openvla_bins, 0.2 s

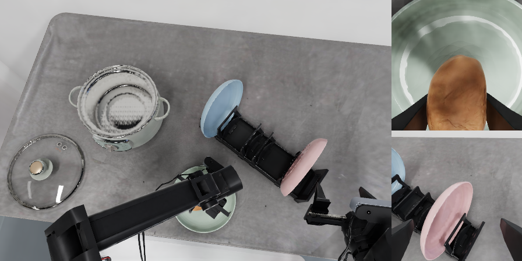R 303 126 534, 10 -58 81, 99 11 -4, 88. L 17 194 747, 0 29 96, 80 58 -18, 49. Camera 821, 0 -32 -95

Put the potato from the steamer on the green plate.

128 128 128 128 128 128 253 129 131 134 128 128 128 22
